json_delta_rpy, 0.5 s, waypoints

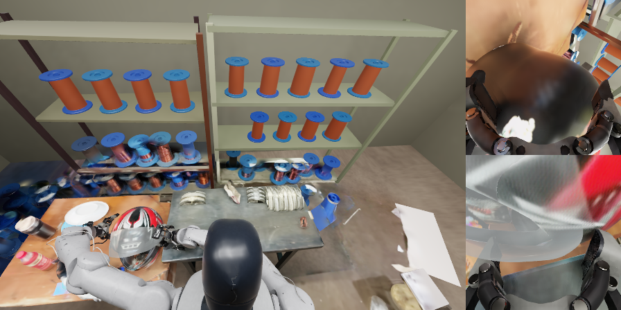R 321 424 24, 12 89 -44, 99 -11 6, 104. L 369 702 27, 61 -27 -75, 76 -7 64, 118. Camera -47 -3 1123, 70 1 -71, 5 -100 3

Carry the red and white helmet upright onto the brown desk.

{"right": {"position": {"x": -14.1, "y": 8.5, "z": 4.7}, "rotation": {"roll": 1.5, "pitch": 0.5, "yaw": 2.1}, "grip": 0.83}, "left": {"position": {"x": 8.6, "y": -8.5, "z": -2.2}, "rotation": {"roll": -1.5, "pitch": -1.0, "yaw": -1.8}, "grip": 0.96}}
